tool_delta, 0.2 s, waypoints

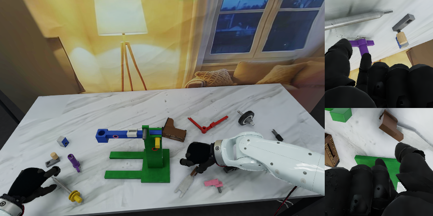R 105 626 326, -22 95 -23, 76 2 -65, 27, tips 14 -126 203, 26 -148 199, -1 -111 118, 8 -116 107, 22 -114 97. L -409 636 279, 37 87 34, -15 -30 94, 24, tips -12 139 198, -3 161 190, -10 125 107, -2 127 93, 8 125 80. Camera 704, -1 70 72, 100 2 0

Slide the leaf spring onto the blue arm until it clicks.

R522510507500491510502t501500500i500501500 L497494500503511515499
